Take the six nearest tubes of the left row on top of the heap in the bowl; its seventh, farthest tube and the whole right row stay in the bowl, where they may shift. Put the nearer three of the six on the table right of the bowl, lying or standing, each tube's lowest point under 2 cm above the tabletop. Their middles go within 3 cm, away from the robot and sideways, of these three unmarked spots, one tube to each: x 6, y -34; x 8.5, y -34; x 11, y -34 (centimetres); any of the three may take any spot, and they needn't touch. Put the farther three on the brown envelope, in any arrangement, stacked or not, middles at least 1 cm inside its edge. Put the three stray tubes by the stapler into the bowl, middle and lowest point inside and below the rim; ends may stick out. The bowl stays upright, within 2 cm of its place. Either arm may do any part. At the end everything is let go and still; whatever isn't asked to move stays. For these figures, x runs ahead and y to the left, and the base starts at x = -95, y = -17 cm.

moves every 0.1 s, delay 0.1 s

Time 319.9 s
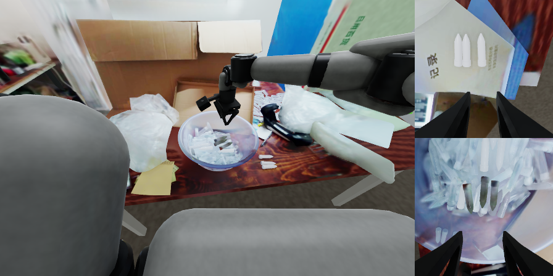C546 R513594369500600499469501595045e573521306 L370604336501600500517500402028e408520261

hold
hold
hold
hold
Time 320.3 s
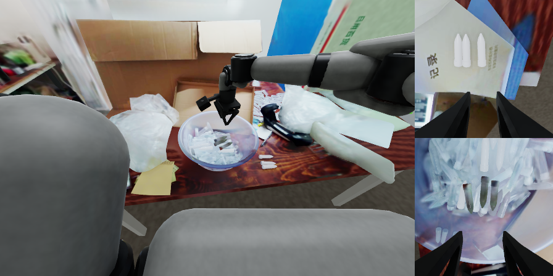C546 R513594369500600499469501595045e573521306 L370604336501600500517500402028e408520261

hold
hold
hold
hold
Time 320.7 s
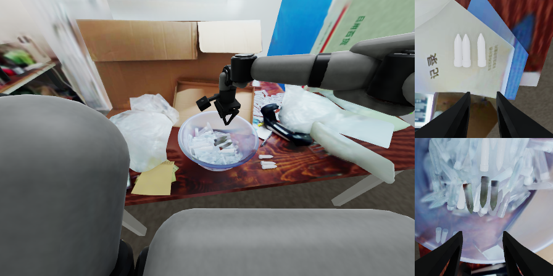C546 R513594369500600499469501595045e573521306 L370604336501600500517500402028e408520261

done
